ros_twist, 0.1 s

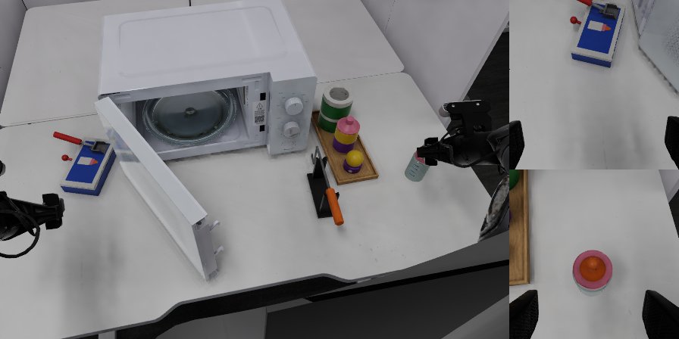R 300 -456 148, 60 -9 -80, -13 -99 1, 73. L 269 349 220, 66 -4 -75, -6 -100 0, 100. Camera -142 37 796, 58 -12 -80, -19 -98 0

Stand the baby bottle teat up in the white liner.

right_twist: {linear: {x: 0.005, y: -0.010, z: -0.015}, angular: {x: 0.00, y: 0.00, z: 0.00}}
right_gripper: {position: 0.072}
left_twist: {linear: {x: 0.000, y: 0.000, z: 0.000}, angular: {x: 0.00, y: 0.00, z: 0.00}}
left_gripper: {position: 0.100}
